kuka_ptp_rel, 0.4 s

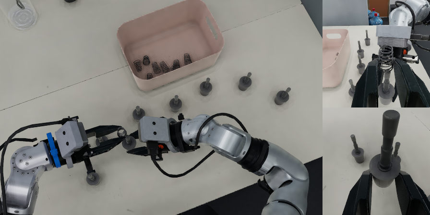R joints -37 -39 31 -18 36 41 34, 276 16 105, 20 85 -48, 97 -25 -3, 26. L joints -44 59 -29 -3 -58 17 -58, 282 35 200, 3 -99 -16, -100 -4 1, 17. Camera 73 17 954, 29 -10 -95, -32 -95 0

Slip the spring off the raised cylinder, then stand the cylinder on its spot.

R: PTP_REL {A1 11.02, A2 1.15, A3 8.21, A4 -4.83, A5 -7.99, A6 -7.80, A7 -3.48}
R: GRIP(12.3)
L: PTP_REL {A1 -3.36, A2 -10.11, A3 -4.06, A4 11.77, A5 5.48, A6 -5.62, A7 -5.88}
L: GRIP(3.0)
